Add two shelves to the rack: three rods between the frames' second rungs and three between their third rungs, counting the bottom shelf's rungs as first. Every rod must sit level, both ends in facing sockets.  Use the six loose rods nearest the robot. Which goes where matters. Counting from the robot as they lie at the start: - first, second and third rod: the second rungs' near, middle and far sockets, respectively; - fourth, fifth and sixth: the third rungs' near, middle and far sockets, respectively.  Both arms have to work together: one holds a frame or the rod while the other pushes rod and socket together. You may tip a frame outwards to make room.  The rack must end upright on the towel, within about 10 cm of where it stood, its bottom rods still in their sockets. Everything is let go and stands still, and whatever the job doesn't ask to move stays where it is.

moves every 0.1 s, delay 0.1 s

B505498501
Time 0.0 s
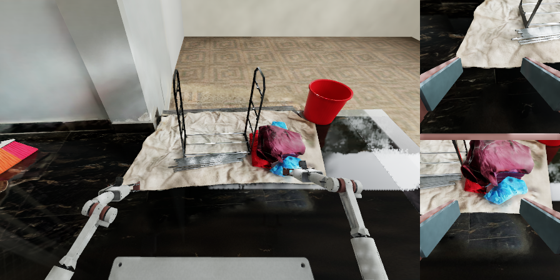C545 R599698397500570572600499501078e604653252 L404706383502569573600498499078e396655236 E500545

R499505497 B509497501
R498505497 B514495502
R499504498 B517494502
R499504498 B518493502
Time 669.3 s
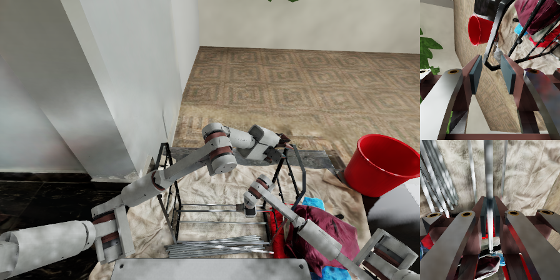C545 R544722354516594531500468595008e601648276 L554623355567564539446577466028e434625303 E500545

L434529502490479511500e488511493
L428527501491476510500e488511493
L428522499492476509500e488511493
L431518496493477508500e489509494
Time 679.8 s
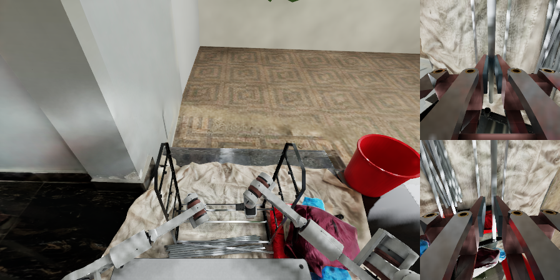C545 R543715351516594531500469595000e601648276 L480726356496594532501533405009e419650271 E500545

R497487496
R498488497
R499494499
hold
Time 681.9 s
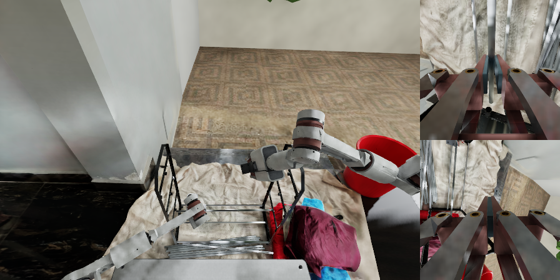C545 R530638351485583554478444580000e622603318 L480727356495594532501533405009e419650271 E500545

Re503494506 L501503500
Re503493506 Le500505501
Re503493506 Le499505501
Re503493506 Le500505500
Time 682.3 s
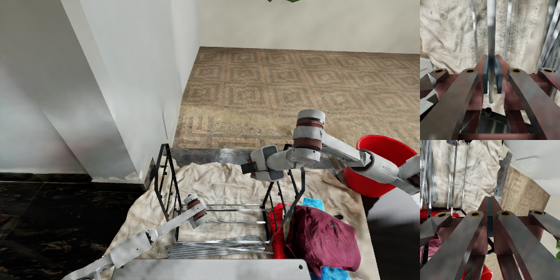C545 R530637351485583554478444580000e621603318 L480727356496594533501533406009e419650271 E500545

R491499501500497501500e498501500
R469496502501490503500e491502502
R442492502504482505500e481504504
R421487500506476507500e472506505
R409482496508473509500e467507504
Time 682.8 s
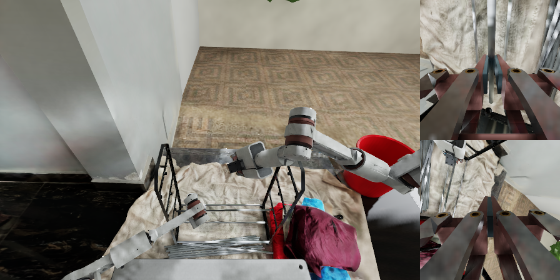C545 R507633352465578553463437568000e614604319 L480727356496594533501533406009e419650271 E500545

R406476492511473510500e465506503
R412473489512475509500e465506502
R424473487511478508500e468505501
R441477488509483507500e476504500
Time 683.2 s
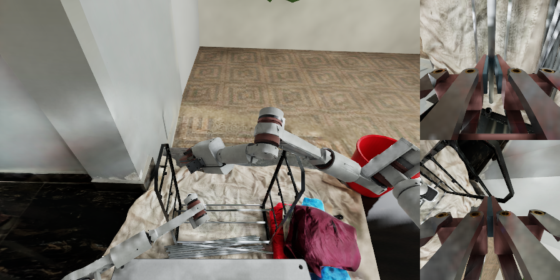C545 R470621349437562546451422539000e602607321 L480727356496594533501533406009e419650271 E500545

R465486492506490505500e486502500
R487495497502497502500e495501500
hold
hold
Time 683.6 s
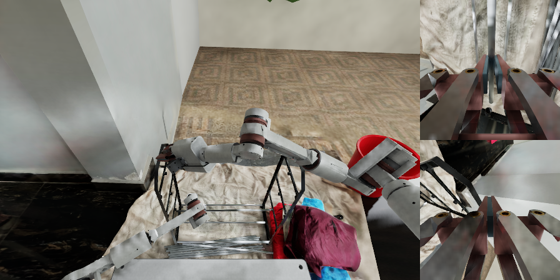C545 R461618347430557543452418530000e597607321 L480727356496594533501533406009e419650271 E500545

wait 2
R499503505
R497506510
R497507511e492521487
R498507511e489527483
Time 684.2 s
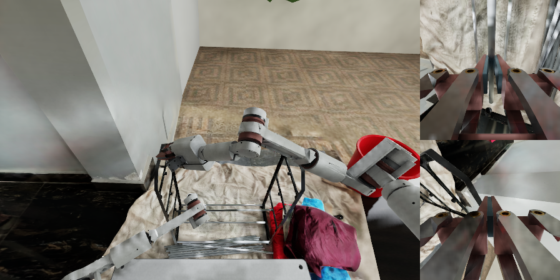C545 R460620350431557544451418529000e596609319 L480727356496594533501533406009e419650271 E500545

R496507508
R497504506
R498504506e490519486
R499505506e486525481
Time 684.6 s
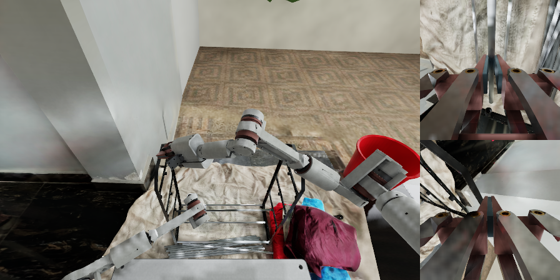C545 R459621354431557544451418529000e593616315 L480727356496594533501533406009e419650271 E500545

R497507503
R498505504
R499504505e490514487
R499504505e487517484
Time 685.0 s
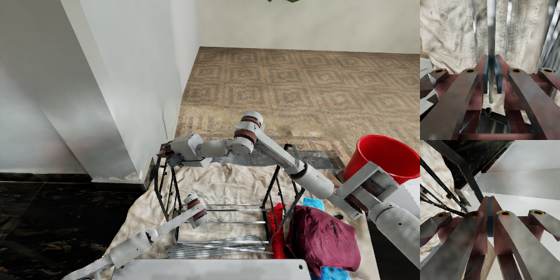C545 R459623356431557544451418529000e590622310 L480727356496594533501533406009e419650271 E500545

R497505502
R499502501
R500502500
R500504500e492512488
